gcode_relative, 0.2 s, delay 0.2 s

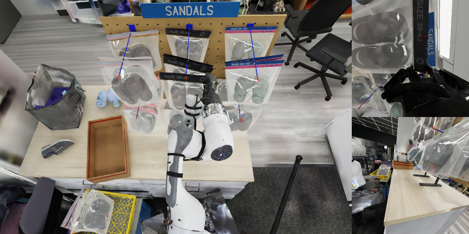R 497 -272 780, 94 -29 -17, 11 -20 97, 45. Camera 10 -1 1447, 48 -12 -87, -35 -94 -6

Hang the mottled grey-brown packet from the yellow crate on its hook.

G91 G1 X14.7 Y-6.4 Z-0.2 A0.0 B0.0 C0.0 S5.6
